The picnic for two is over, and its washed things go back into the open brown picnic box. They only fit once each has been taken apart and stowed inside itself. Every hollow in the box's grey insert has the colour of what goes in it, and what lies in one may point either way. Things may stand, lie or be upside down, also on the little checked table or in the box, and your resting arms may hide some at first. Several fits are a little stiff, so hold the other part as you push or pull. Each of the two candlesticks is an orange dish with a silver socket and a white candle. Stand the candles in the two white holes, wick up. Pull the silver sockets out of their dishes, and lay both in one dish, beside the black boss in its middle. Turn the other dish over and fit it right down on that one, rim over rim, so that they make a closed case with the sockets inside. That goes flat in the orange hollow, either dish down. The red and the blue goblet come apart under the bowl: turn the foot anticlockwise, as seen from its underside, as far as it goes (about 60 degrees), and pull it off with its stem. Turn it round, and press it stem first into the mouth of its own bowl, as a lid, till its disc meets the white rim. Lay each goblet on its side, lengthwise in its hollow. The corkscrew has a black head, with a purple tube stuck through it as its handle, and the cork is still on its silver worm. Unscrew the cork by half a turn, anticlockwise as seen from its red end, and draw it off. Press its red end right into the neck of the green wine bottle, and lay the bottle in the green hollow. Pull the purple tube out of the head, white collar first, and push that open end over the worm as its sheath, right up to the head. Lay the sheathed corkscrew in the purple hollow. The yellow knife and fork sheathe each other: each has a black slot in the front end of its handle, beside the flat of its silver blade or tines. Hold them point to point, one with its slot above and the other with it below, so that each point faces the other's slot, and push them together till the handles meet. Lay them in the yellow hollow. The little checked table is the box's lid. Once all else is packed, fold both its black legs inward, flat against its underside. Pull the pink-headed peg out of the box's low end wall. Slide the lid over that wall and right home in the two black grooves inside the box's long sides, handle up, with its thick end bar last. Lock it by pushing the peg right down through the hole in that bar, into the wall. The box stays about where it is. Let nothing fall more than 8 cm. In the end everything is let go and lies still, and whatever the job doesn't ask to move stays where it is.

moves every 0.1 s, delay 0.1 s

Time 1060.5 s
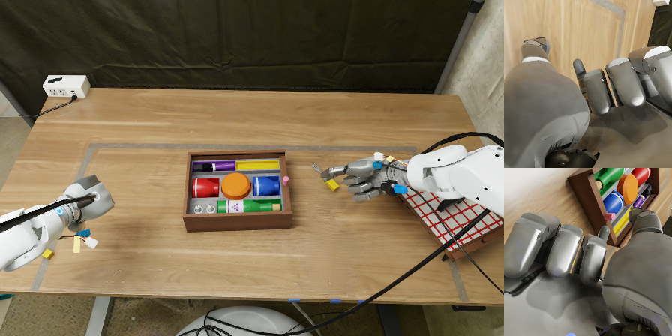C553 R548674378409540488467414461032e620610277 L405687359441575529546502589040e376615241

R505511506506502488500e497511499 L465517478502499501500
R503510505506502489500e496513498 L465519478502498501500
R502511505506502490500 L465519478502498501500
R501509501503501494500 L478513485
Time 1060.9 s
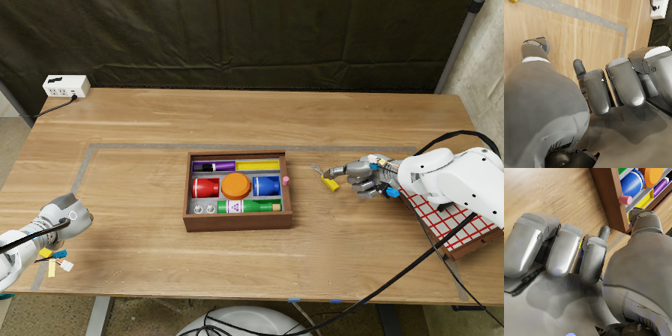C553 R551678381417555496452424456032e619612277 L392692352440573532546499589040e377615230

R502509502503501493500 L478514486501498501500
R505512505505502489500 L475515487503499501500
R503511505505502489500 L472518484
R502513506506502488500 L477517485501499500500
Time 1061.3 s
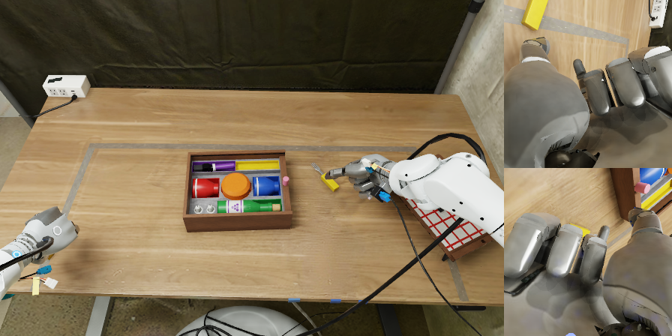C553 R553682384425566502441434453032e618615277 L384697347439571534546497589040e379615224

R505516508508503485500e489520504 L482513490
R504517508509503484500e487523505 L488509493
R502519507508503484500 L495504496
R503519507508503484500 L499502499
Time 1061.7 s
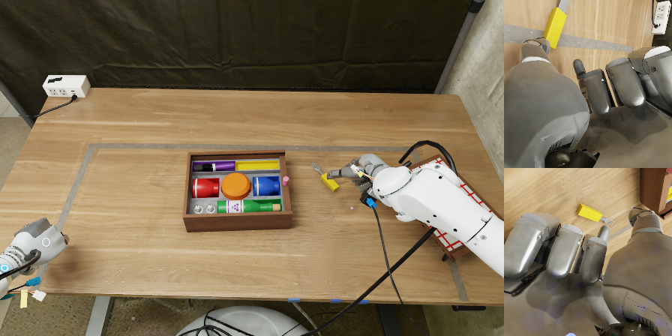C553 R557687388441580515426455449032e614622279 L378701344438571535546496589040e380615221

R502519508508503484500 L499501499
R503518508508503484500
R502518506506503486500
R501514504504502490500e488510507
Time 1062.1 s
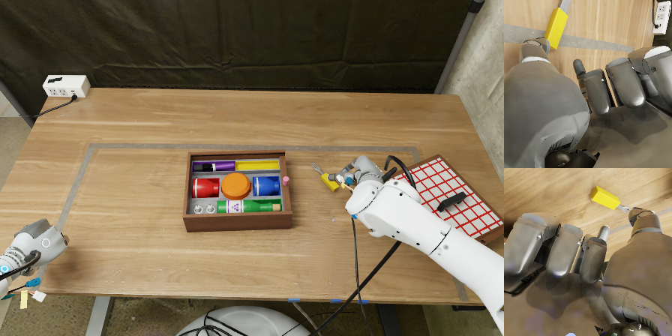C553 R560693392462588528416480449032e607630282 L378701344438571535546496589040e380616221

R501511504504501492500e491507506
R503508505504501493500
R502507504503501494500
R502507504503501494500
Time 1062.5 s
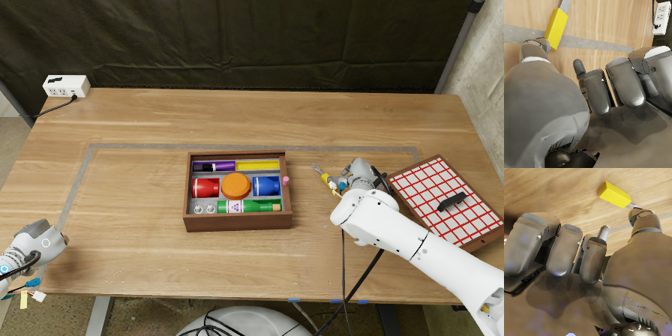C553 R561697394473590534414493450032e603634284 L378701344438571535545496589040e380616221

R502505503502501495500
R502506502502501495500
R503506504503502494500
R501505502502501496500e490511497
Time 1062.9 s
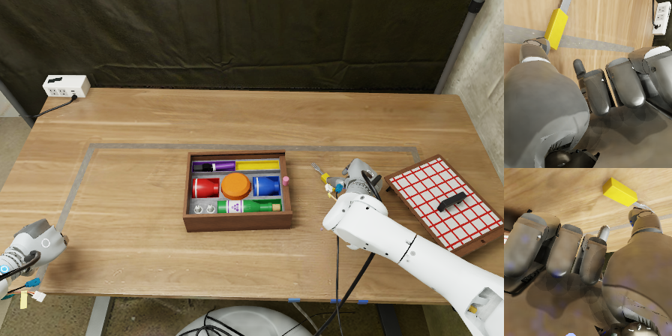C553 R562699396481591538413502452032e600636285 L378701344438571535545496589040e380616221

R499504499e494508496
R500503497
R500503498
hold
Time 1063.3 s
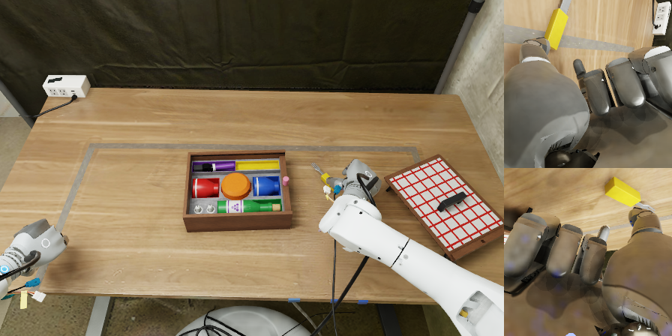C553 R562700396483590539412504452032e598639284 L378701344438571535545496589040e380616221

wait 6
R499510503500499500500 L495509504
R498518505500498500500 L490517507
R498516503 L492514506
R498512504501498499500 L494510506
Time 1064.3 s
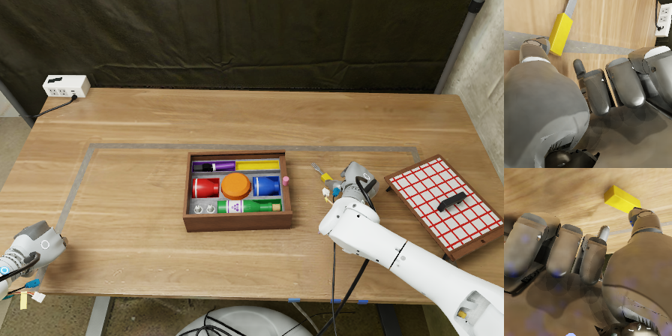C553 R562704397482591538413504451032e597639284 L376705345438571534545496589040e380617223

R497511506 L495510507
R497513504e492507498 L493511506
R497507502e494507497 L497505505
R498506501 L497503505
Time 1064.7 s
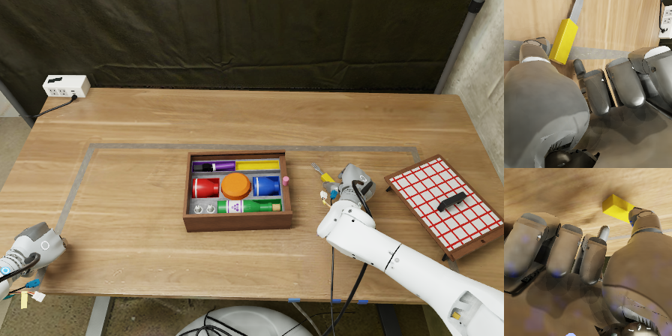C553 R561708399483590539414506449032e595640285 L373709346438571534545496589040e380619226

R499507501 L497504505
R499507502 L496506504
R497507502 L497505504
R498506503 L497504504
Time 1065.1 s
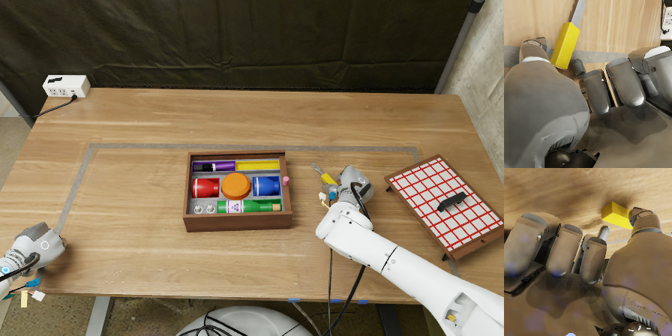C553 R561711399483590539414505450032e594642284 L372712347438571534545496589040e380620227

R498505503 L497504504
R498503502 L498502503
R498500501e497503498 L499502501
R500500500 L500500500
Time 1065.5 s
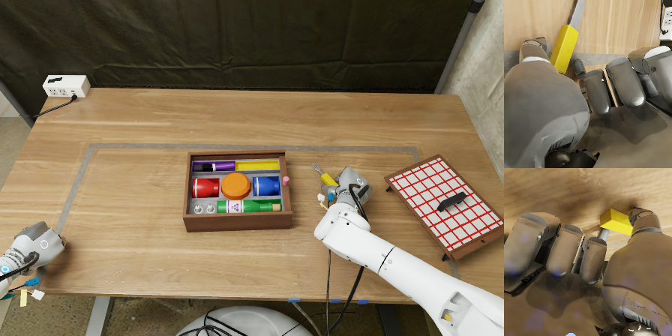C553 R560713400483590539414505449032e593642285 L371712348438571535545496589040e380621228

R500500500 L500500500
hold
hold
hold
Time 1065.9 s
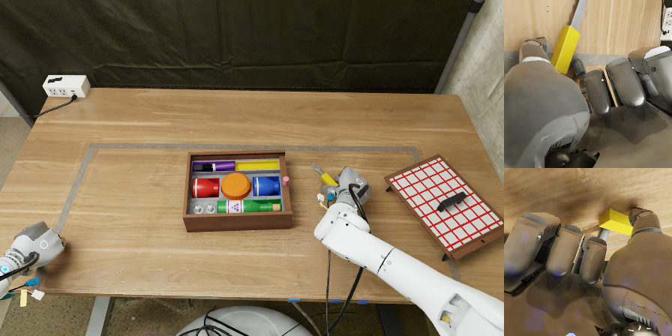C553 R560713400482590539414505449032e593643284 L371712348438571535545496589040e380620228

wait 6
R501494498 L504494498
R502487496 L507489496
R503482495500501500500 L509486495
R504483495 L509486494
R503484495500502501500 L509486494
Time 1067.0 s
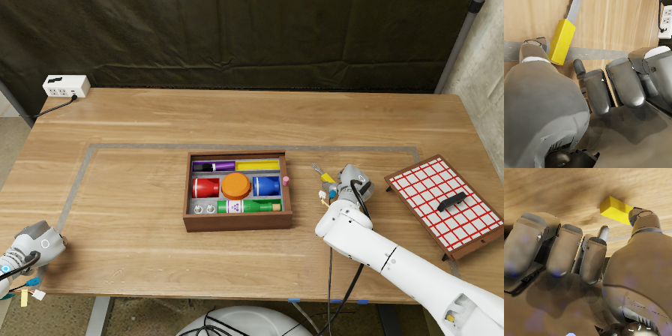C553 R560708399483590539414505450032e594642284 L374708347438571535545496589040e380618226

R504484494 L509486494
R504483494 L508486494
R504483494499501500500 L508486493
R503490497 L505491495
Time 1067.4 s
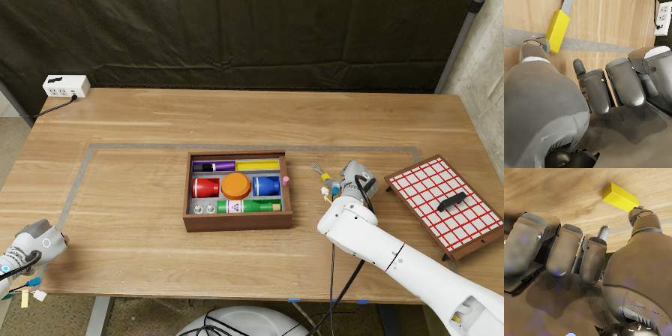C553 R561702397483591539413504451032e596641283 L377703345438571535546496589040e380616223

R501496499 L502497498
hold
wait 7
R499510503501499499500 L494509504
R498519505502498499500 L489516507501500500500
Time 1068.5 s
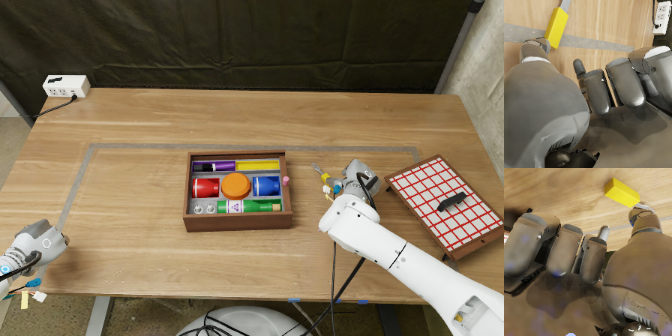C553 R562700396483591539413504452032e597641283 L378702344438571535545496589040e380616221

R498518503 L491514506
R497515503500498499500 L493511506
R496512505 L494510506
R496513504 L493510506
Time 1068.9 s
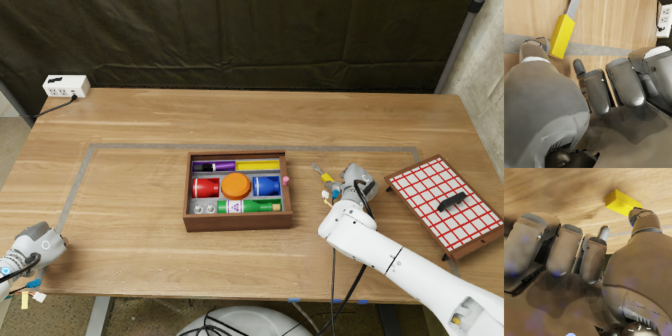C553 R562706398484590540414506450032e596642283 L375708346438571535545495589040e380618224

R496507503 L497505504
R496506503 L497504504
R496505504 L497504504
R496506504e494506498 L496505504
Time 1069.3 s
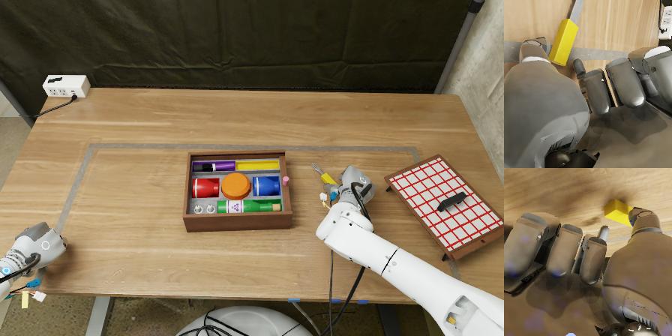C553 R562710399484590540414507450032e594642283 L373711347438571535545495589040e380620226

R496506504e493506498 L496505504
R496508502 L496504504
R496509501 L496504504
R497505501 L497503502
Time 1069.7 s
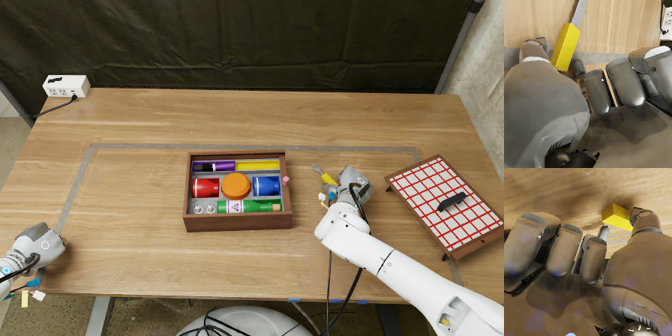C553 R561712400484590540414507450032e592644283 L371712348439571535545495589040e380621228

R496502500 L498503500
R500500500 L500500500
L500500500
hold
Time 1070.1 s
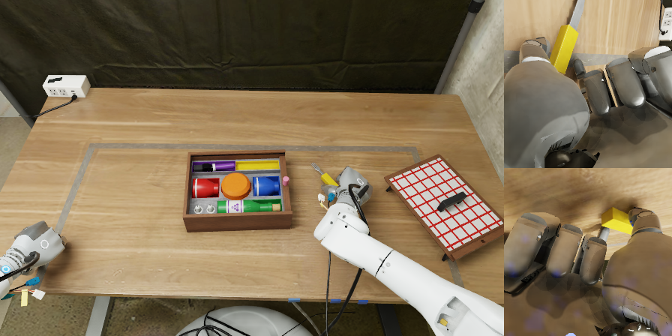C553 R561713400484590540414507450032e592644283 L371712349438570535545495589040e380621228

hold
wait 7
R500493498 L504495497
R500487496499501500500 L507489495
R501483496 L510485495
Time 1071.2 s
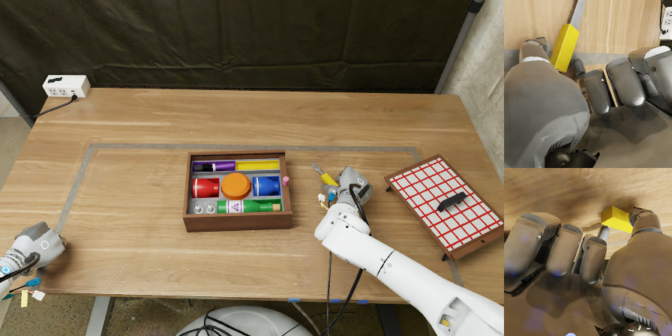C553 R561712399483590539414506450032e592644283 L372711348438570535545495589040e380620228

R501482497500502501500 L509485494
R502482496 L510486494
R501483495 L509486493
R501484495499501501500 L510485494
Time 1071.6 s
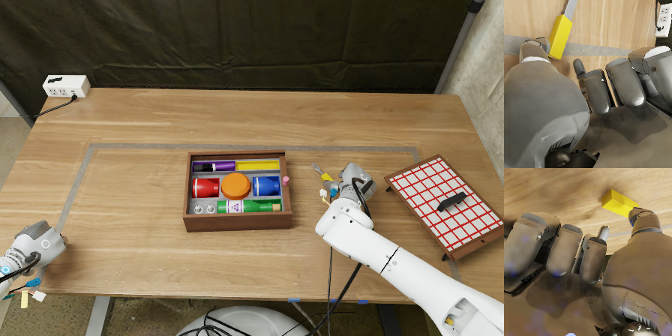C553 R561705398483590539413505451032e594643282 L375706346438570535546495589040e380617224

R501483496 L509485494
R501489498 L506491496
R501496499 L502496498
R501502498
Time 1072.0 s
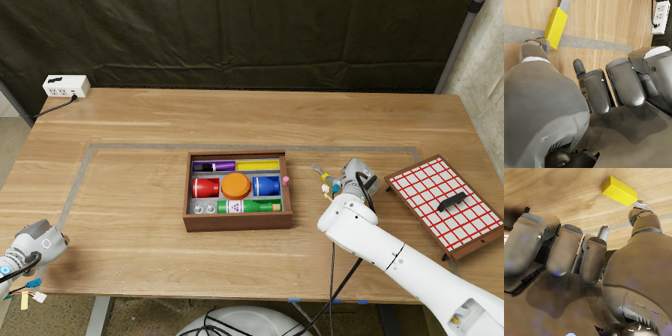C553 R561699397483590539413504452032e595642282 L378702344438570535546495589040e380615221

hold
hold
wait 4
R500510503501499499500 L495509504
R500519505502498498500 L491517507
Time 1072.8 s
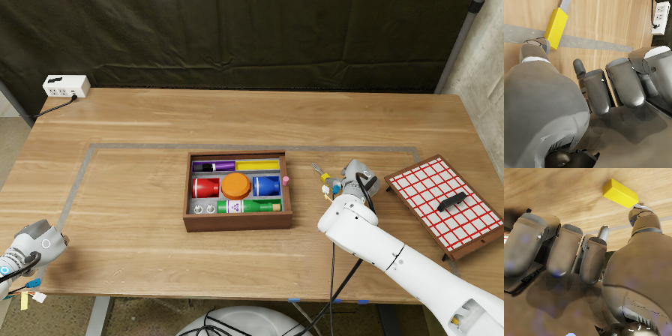C553 R561700397483590539413504452032e595642282 L378702344438570535545495589040e380615221

R499518503 L491515506
R497514503501498499500 L493511506
R496511506 L493510507500501499500
R498513505 L492511507
